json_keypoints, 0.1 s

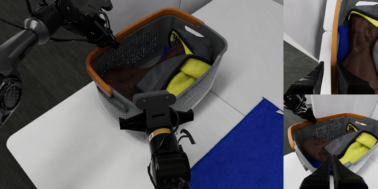R 435 280 204, 55 76 -35, 81 -59 0, 3. L 508 530 192, 61 4 -79, 8 -100 2, 24. Camera 140 4 769, 41 43 -80, 72 -69 0
{"right": {"points": [369.0, 188.8, 246.1, 425.7, 286.6, 204.1, 444.6, 272.8, 204.2]}, "left": {"points": [434.4, 526.0, 286.2, 510.1, 508.2, 192.1, 506.3, 552.3, 191.2]}}

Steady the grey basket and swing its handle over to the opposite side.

{"right": {"points": [372.7, 189.3, 223.1, 427.9, 284.0, 173.0, 446.3, 270.6, 173.2]}, "left": {"points": [435.3, 524.2, 287.1, 510.7, 510.5, 192.9, 507.6, 548.0, 192.4]}}
